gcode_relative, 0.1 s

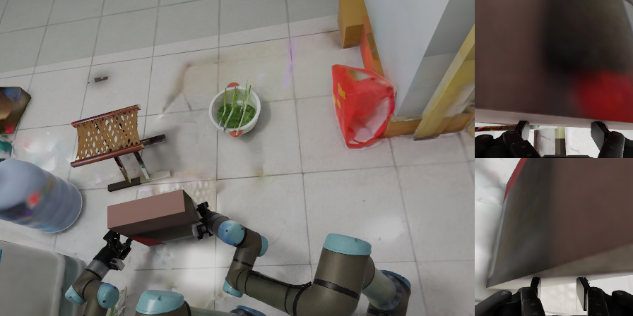R 572 266 189, 54 48 -69, 81 -7 58, 43. L 592 576 192, 74 -52 -42, -47 4 -88, 73. Camera 140 -46 1503, 43 7 -90, -23 -95 -19

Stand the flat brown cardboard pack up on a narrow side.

T1 G91 G1 X0.0 Y-0.5 Z0.0 A0.0 B0.0 C0.0 S43.6
T2 G91 G1 X-0.2 Y0.5 Z0.1 A0.0 B0.0 C0.0 S72.7
